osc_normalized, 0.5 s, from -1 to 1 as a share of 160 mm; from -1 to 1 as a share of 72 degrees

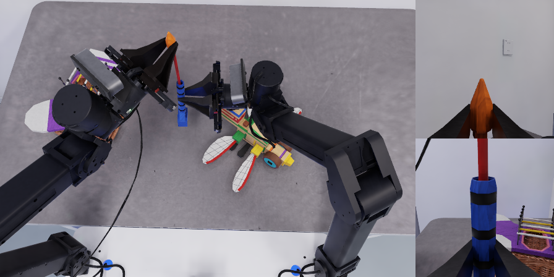R 346 50 225, -4 100 2, 100 4 -1, 16. L 341 61 400, 70 -65 28, -68 -73 1, 15. Camera -12 -14 824, 39 1 -92, 3 -100 0

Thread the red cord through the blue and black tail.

[0.000, 0.000, 0.000, 0.000, 0.000, 0.000, 1.00, -0.002, 0.000, -0.222, -0.005, -0.010, -0.003, 1.00]
